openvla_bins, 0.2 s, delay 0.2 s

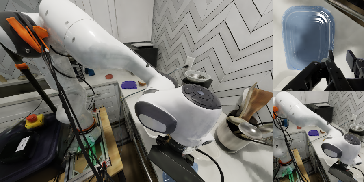R 140 279 368, 4 81 59, -79 -33 51, 28. Camera 508, -2 -82 -58

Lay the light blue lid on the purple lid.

128 128 128 128 128 128 83
